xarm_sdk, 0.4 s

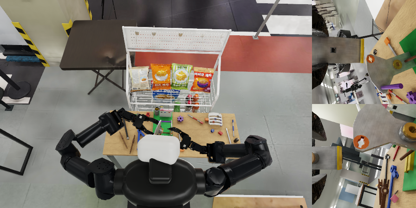R 331 -52 208, 45 89 -9, -86 41 -30, 63. L 332 -6 260, -27 -88 -40, 87 -40 29, 52. Camera -112 20 1347, 50 -1 -86, 0 -100 1
right.set_servo_cartesian([330.8, -51.6, 208.2, -107.1, 71.9, -43.1])
right.set_gripper_position(572)
left.set_servo_cartesian([332.2, -6.4, 259.5, 143.7, 60.5, 32.6])
left.set_gripper_position(473)

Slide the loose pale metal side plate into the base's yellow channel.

right.set_servo_cartesian([327.1, -56.7, 209.1, -106.8, 71.9, -42.5])
right.set_gripper_position(574)
left.set_servo_cartesian([332.4, -6.4, 259.5, 143.6, 60.5, 32.4])
left.set_gripper_position(103)
